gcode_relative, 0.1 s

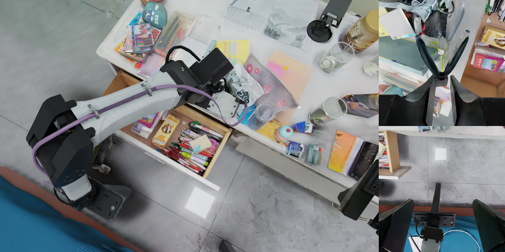R 275 -301 567, 45 2 -89, 2 -100 -1, 85. L 416 121 353, 38 -6 -92, -92 -5 -38, 21. Camera 153 -3 1028, 22 12 -97, 47 -88 0

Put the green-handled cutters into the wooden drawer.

T1 G91 G1 X3.2 Y11.8 Z-6.2 A-0.3 B0.2 C1.9 S76.5
T2 G91 G1 X-5.9 Y14.0 Z-2.1 A0.2 B0.3 C0.3 S2.6
